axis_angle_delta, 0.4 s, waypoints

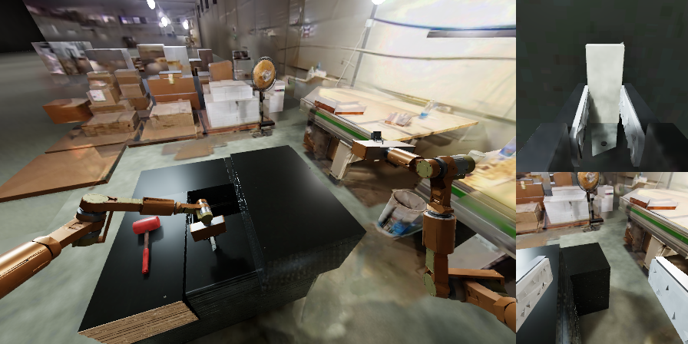R 737 -410 557, 97 1 -26, 1 -100 0, 56. L 624 237 40, 1 -1 -100, 37 -93 1, 17. Base. Camera 116 0 883, 79 0 -61, 0 -100 0

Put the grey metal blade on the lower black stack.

right position: 0.0 0.0 -0.1; rotation: -0.21 0.29 -0.93 0.3; gripper: 5.6
left position: 0.0 0.0 -0.9; rotation: 0.58 0.79 0.20 0.3; gripper: 1.1
base: 0.0 0.0 0.0
